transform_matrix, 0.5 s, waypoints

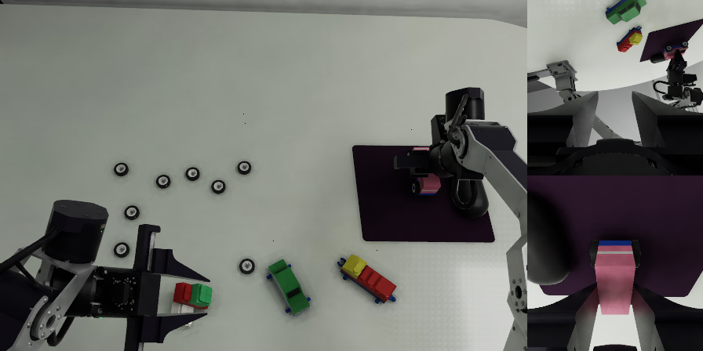R 485 -280 53, 35 2 -94, -6 100 0, 31. L 174 102 241, 14 -79 -60, 97 -1 23, 39. Camera 23 16 885, 46 2 -89, 5 -100 1
right matrix: -0.936 -0.063 0.345 0.485 -0.059 0.998 0.022 -0.280 -0.346 0.001 -0.938 0.053; gripper: 0.031
left matrix: 0.185 0.973 0.139 0.174 0.618 -0.006 -0.786 0.102 -0.764 0.231 -0.603 0.241; gripper: 0.039

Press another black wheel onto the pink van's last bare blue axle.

right matrix: -0.938 -0.063 0.339 0.485 -0.059 0.998 0.022 -0.280 -0.340 0.001 -0.940 0.037; gripper: 0.017
left matrix: 0.184 0.973 0.139 0.174 0.619 -0.005 -0.786 0.102 -0.764 0.231 -0.603 0.240
